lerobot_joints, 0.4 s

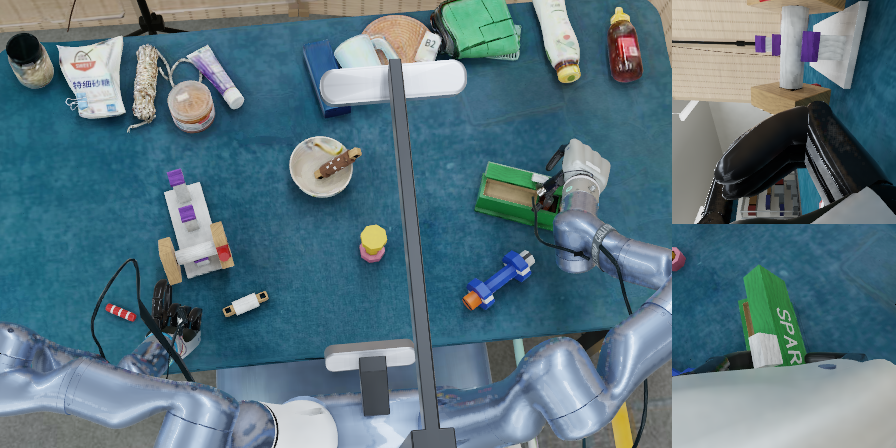R joints 31 -69 38 -105 7 61 -49, 434 -352 102, 23 53 -82, 82 -56 -13, 38, tips -7 93 120, -23 121 145, -25 79 89, -39 79 74, -58 82 68. L joints -26 -65 0 -119 26 39 -123, 302 332 64, 98 21 -3, -2 -5 -100, 32, tips 4 94 123, 24 120 144, 24 77 86, 39 75 74, 56 75 66. Camera -133 70 1474, 35 -3 -94, -8 -100 0
{"right_j1.pos": 31.4, "right_j2.pos": -68.9, "right_j3.pos": 37.7, "right_j4.pos": -104.7, "right_j5.pos": 7.4, "right_j6.pos": 61.0, "right_j7.pos": -48.8, "right_grip.pos": 37, "right_thumb_x.pos": -7.3, "right_thumb_y.pos": 92.5, "right_thumb_z.pos": 120.3, "right_index_x.pos": -22.7, "right_index_y.pos": 121.3, "right_index_z.pos": 144.8, "right_middle_x.pos": -24.7, "right_middle_y.pos": 79.2, "right_middle_z.pos": 88.8, "right_ring_x.pos": -39.1, "right_ring_y.pos": 79.3, "right_ring_z.pos": 73.8, "right_little_x.pos": -57.5, "right_little_y.pos": 82.3, "right_little_z.pos": 68.0, "left_j1.pos": -26.2, "left_j2.pos": -64.6, "left_j3.pos": 0.2, "left_j4.pos": -118.8, "left_j5.pos": 26.2, "left_j6.pos": 39.4, "left_j7.pos": -122.8, "left_grip.pos": 31, "left_thumb_x.pos": 3.6, "left_thumb_y.pos": 94.2, "left_thumb_z.pos": 122.6, "left_index_x.pos": 23.9, "left_index_y.pos": 120.2, "left_index_z.pos": 144.3, "left_middle_x.pos": 24.1, "left_middle_y.pos": 77.2, "left_middle_z.pos": 86.3, "left_ring_x.pos": 39.4, "left_ring_y.pos": 74.6, "left_ring_z.pos": 74.2, "left_little_x.pos": 56.2, "left_little_y.pos": 75.5, "left_little_z.pos": 65.9}

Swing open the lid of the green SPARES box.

{"right_j1.pos": 39.6, "right_j2.pos": -63.3, "right_j3.pos": 37.7, "right_j4.pos": -91.5, "right_j5.pos": 33.7, "right_j6.pos": 47.6, "right_j7.pos": -59.5, "right_grip.pos": 44, "right_thumb_x.pos": -7.2, "right_thumb_y.pos": 92.8, "right_thumb_z.pos": 120.0, "right_index_x.pos": -22.7, "right_index_y.pos": 120.9, "right_index_z.pos": 144.7, "right_middle_x.pos": -24.7, "right_middle_y.pos": 79.2, "right_middle_z.pos": 88.7, "right_ring_x.pos": -39.1, "right_ring_y.pos": 79.3, "right_ring_z.pos": 73.8, "right_little_x.pos": -57.5, "right_little_y.pos": 82.3, "right_little_z.pos": 68.0, "left_j1.pos": -26.2, "left_j2.pos": -64.6, "left_j3.pos": 0.2, "left_j4.pos": -118.8, "left_j5.pos": 26.2, "left_j6.pos": 39.4, "left_j7.pos": -122.8, "left_grip.pos": 39, "left_thumb_x.pos": 3.5, "left_thumb_y.pos": 94.7, "left_thumb_z.pos": 122.0, "left_index_x.pos": 23.9, "left_index_y.pos": 119.6, "left_index_z.pos": 144.1, "left_middle_x.pos": 24.1, "left_middle_y.pos": 77.2, "left_middle_z.pos": 86.2, "left_ring_x.pos": 39.4, "left_ring_y.pos": 74.6, "left_ring_z.pos": 74.2, "left_little_x.pos": 56.2, "left_little_y.pos": 75.5, "left_little_z.pos": 65.9}
